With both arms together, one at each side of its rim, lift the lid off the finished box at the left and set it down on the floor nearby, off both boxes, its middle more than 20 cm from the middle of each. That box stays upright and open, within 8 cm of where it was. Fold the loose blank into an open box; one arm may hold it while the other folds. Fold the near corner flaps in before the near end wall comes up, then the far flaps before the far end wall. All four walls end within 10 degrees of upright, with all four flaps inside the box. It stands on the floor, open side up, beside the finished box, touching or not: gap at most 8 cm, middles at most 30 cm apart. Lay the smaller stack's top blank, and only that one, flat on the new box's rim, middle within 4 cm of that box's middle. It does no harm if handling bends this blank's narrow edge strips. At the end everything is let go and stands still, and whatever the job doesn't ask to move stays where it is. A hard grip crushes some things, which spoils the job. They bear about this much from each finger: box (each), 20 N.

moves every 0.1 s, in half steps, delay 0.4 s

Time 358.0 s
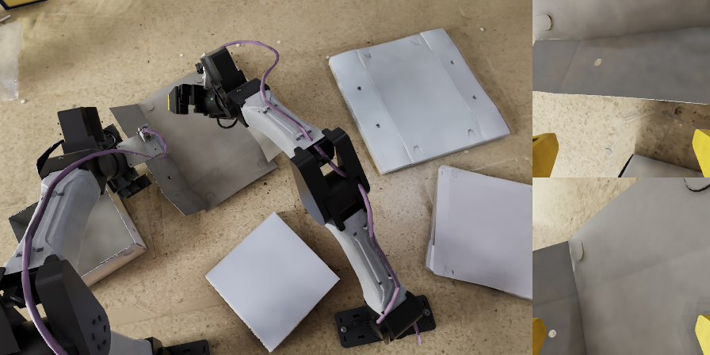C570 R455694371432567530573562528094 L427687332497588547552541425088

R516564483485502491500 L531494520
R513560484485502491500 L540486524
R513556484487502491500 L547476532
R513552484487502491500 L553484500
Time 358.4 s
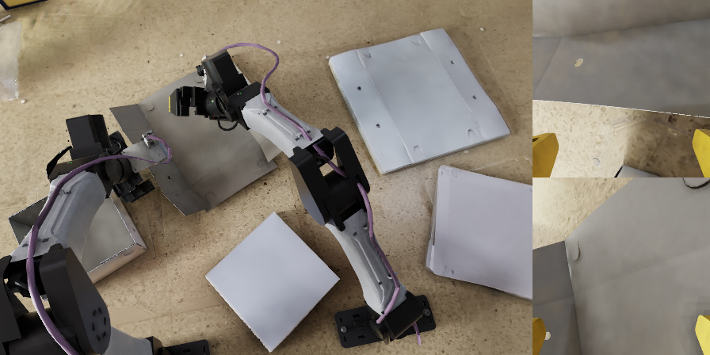C570 R455696371432567530573562528094 L427692332498589546552540425088

R513550484489502492500 L560498465
R513550484489502492500 L566510434496494501500
R513550484489502492500 L568504424
R513550486489502492500 L551492429505494503500
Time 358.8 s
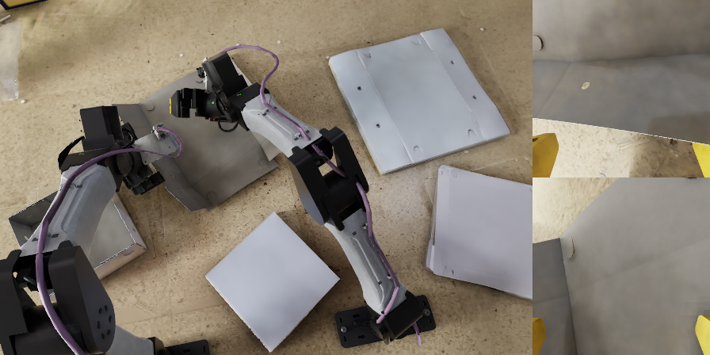C570 R456698371432568530574562527094 L435689337499588548551542425088

R513548486489502492500 L535492427507492504500
R513548486489502492500 L523498425507492504500
R513548486489502492500 L519500424505492503500
R513548486489502492500 L530488463507494504500
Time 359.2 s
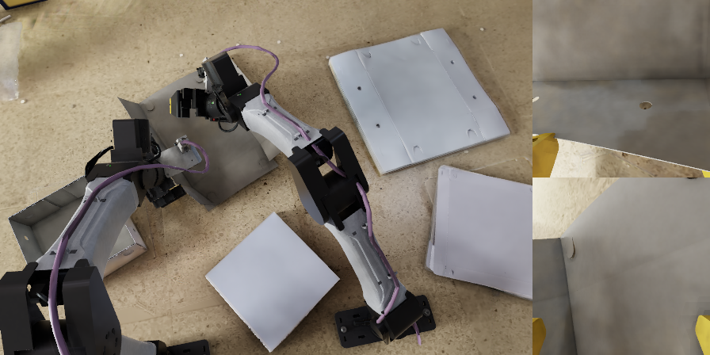C570 R456698371432568530574562527094 L447692326500590543550537422088

R513548486489502492500 L539476500507494504500
R513548486489502492500 L540470533505494503500
R513548486489502492500 L535466548506494501500
R513548486489502492500 L521472557504492503500
